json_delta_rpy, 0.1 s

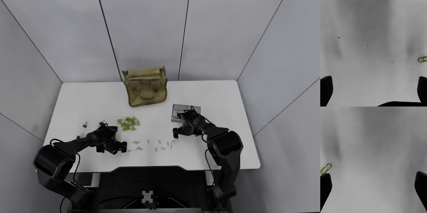R 302 -193 55, 0 -6 -100, 8 -99 6, 99. L 220 197 58, -1 6 -100, 1 -100 -6, 98. Camera -92 -46 1030, 51 0 -86, -1 -100 0

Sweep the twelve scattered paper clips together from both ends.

{"right": {"position": {"x": 0.0, "y": -0.2, "z": -6.8}}, "left": {"position": {"x": -0.1, "y": -0.1, "z": -6.8}, "grip": 1.00}}
